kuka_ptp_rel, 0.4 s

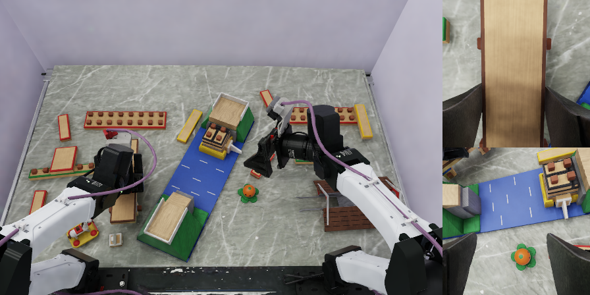R joints 16 68 44 -11 -42 -9, 276 -107 195, 41 82 -41, 82 -52 -23, 78. L joints -24 66 28 -14 -18 -20, 270 236 64, 69 4 -72, 5 -100 -1, 64. Camera -189 9 974, 52 -4 -85, -2 -100 3

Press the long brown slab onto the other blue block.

L: PTP_REL {A1 -0.08, A2 0.03, A3 -0.10, A4 0.13, A5 -0.32, A6 -0.47}
L: GRIP(23.4)
